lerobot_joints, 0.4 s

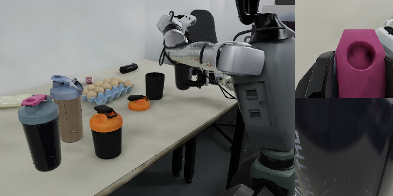R joints -22 -29 0 22 16 -20 42, 365 -160 84, 80 61 -2, 58 -75 30, 69. L joints -104 15 -43 45 -25 25 -65, 328 -148 233, -3 -86 -51, -95 18 -24, 34. Camera -230 706 411, 63 -68 -37, -73 -68 0
{"right_j1.pos": -21.6, "right_j2.pos": -29.4, "right_j3.pos": 0.0, "right_j4.pos": 21.7, "right_j5.pos": 16.0, "right_j6.pos": -20.5, "right_j7.pos": 41.6, "right_grip.pos": 84, "left_j1.pos": -103.9, "left_j2.pos": 15.2, "left_j3.pos": -43.5, "left_j4.pos": 45.2, "left_j5.pos": -25.3, "left_j6.pos": 24.5, "left_j7.pos": -64.5, "left_grip.pos": 42}

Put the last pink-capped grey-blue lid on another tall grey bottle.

{"right_j1.pos": -21.8, "right_j2.pos": -29.4, "right_j3.pos": -0.1, "right_j4.pos": 22.1, "right_j5.pos": 16.0, "right_j6.pos": -20.9, "right_j7.pos": 41.2, "right_grip.pos": 34, "left_j1.pos": -100.5, "left_j2.pos": 14.6, "left_j3.pos": -42.3, "left_j4.pos": 45.9, "left_j5.pos": -25.8, "left_j6.pos": 19.8, "left_j7.pos": -63.3, "left_grip.pos": 0}
